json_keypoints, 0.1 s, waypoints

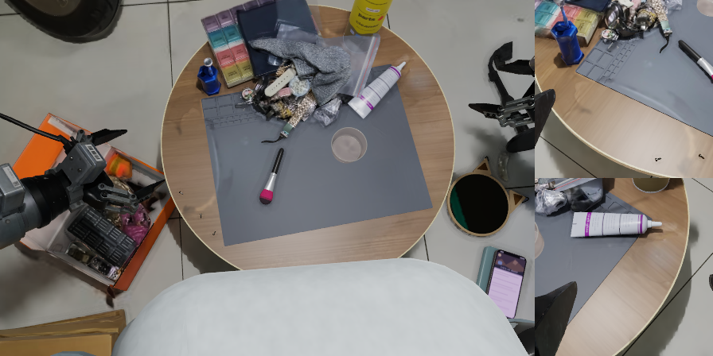R 388 -365 180, 45 47 -76, 73 -69 1, 83. L 313 190 188, 46 -68 -57, -83 -56 1, 101. Camera 103 15 915, 21 -2 -98, -8 -100 0
{"right": {"points": [333.9, -421.5, 271.8, 350.2, -330.2, 179.9, 425.1, -400.7, 180.7]}, "left": {"points": [257.9, 271.3, 257.2, 262.5, 155.6, 188.8, 362.9, 223.8, 188.0]}}

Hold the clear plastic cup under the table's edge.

{"right": {"points": [333.2, -418.3, 268.4, 349.2, -327.4, 176.4, 423.7, -396.9, 177.0]}, "left": {"points": [258.5, 259.1, 253.2, 262.6, 143.3, 185.0, 363.4, 210.9, 184.3]}}
